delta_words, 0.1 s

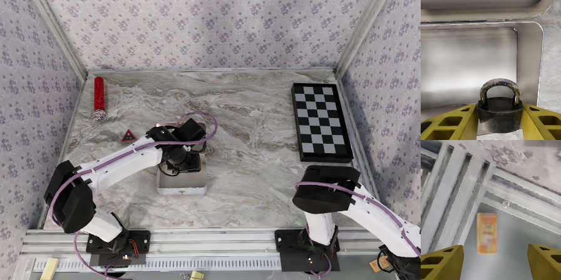R 525 855 102, 39 91 11, 38 -5 -92, 51. L -76 838 387, 18 97 17, 98 -18 1, 31. Camera 952, -1 86 51, 100 1 0

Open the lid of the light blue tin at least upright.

R left 14 down 19 near 1 tipaway 2 cw 1 tipleft 4 open 1 L right 0 tipaway 0 close 6
